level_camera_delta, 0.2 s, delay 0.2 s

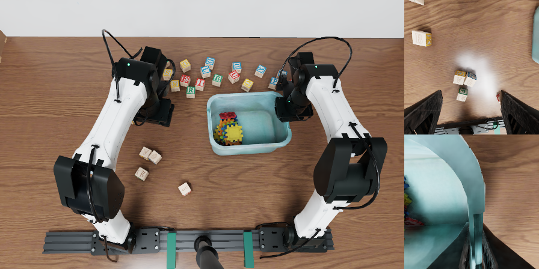R 278 790 346, -1 100 -2, 100 1 7, 13. L -125 725 310, 1 100 0, 98 -1 -19, 68. Camera 893, 2 94 35, 100 -2 0

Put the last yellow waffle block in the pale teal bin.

R500500500500500500493 L487497487498506501501
